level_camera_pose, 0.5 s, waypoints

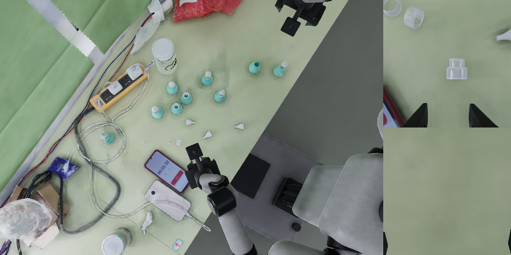R 321 971 470, 0 100 0, -88 0 47, 89. L 20 1096 17, -18 87 46, 93 0 38, 30. Camera 1157, 0 99 12, 100 0 0
R580743368500600500412500547089 L505774254482587546593500538030

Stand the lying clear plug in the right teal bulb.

L505786260480586546592500540031
